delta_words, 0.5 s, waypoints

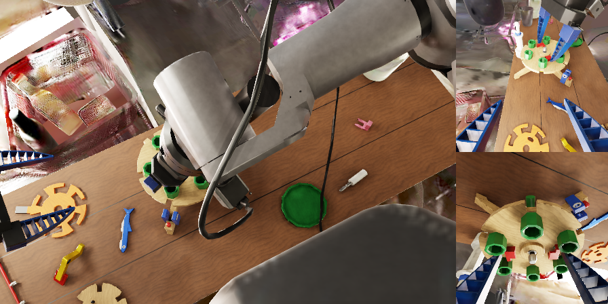R -83 627 230, -21 96 19, -68 0 -74, 87. L -268 582 171, 76 51 41, 48 -1 -88, 91. Camera 878, 0 93 36, 100 0 0

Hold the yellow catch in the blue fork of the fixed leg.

R right 5 up 23 near 5 tipaway 0 open 1 L left 2 down 9 near 16 tipaway 9 cw 8 tipleft 12 close 41
